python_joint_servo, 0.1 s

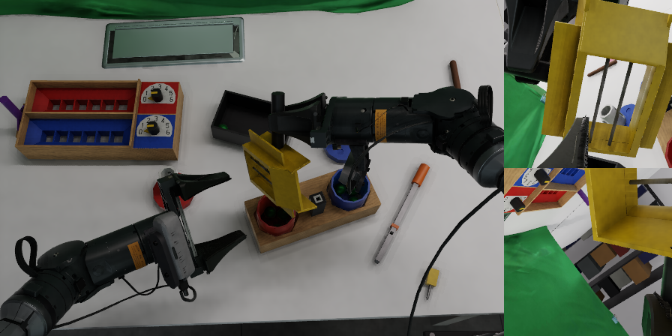R joints 13 89 -60 -93 -57 -70, 309 -13 265, 21 94 -28, -70 34 62, 17. L joints -16 66 -19 65 -52 1, 205 63 210, 41 -90 -18, -71 -18 -68, 85. Camera -13 15 858, 39 2 -92, -4 -100 -4
right.servo_j([0.232, 1.551, -1.042, -1.615, -0.990, -1.226])
right.gripper.move(0.017)
left.servo_j([-0.283, 1.150, -0.333, 1.142, -0.912, 0.018])
left.gripper.move(0.085)

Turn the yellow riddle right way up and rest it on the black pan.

right.gripper.move(0.003)
left.servo_j([-0.314, 1.198, -0.250, 1.141, -0.903, -0.228])
left.gripper.move(0.086)
